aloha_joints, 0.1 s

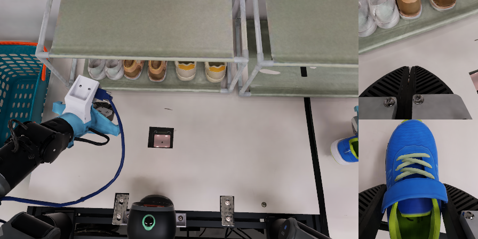R joints -28 81 -45 -26 47 66, 213 -480 233, 9 -40 -91, -97 -24 2, 61. L joints -23 75 -33 2 18 -2, 299 175 226, 55 -20 -81, -35 -94 0, 0. Camera 88 -18 846, 29 0 -96, 3 -100 0
[-0.402, 1.301, -0.584, 0.027, 0.313, -0.037, 0.00, -0.480, 1.411, -0.791, -0.452, 0.818, 1.157, 0.63]

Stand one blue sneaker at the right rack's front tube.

[-0.402, 1.301, -0.584, 0.027, 0.313, -0.037, 0.00, -0.450, 1.362, -0.743, -0.399, 0.739, 0.949, 0.21]
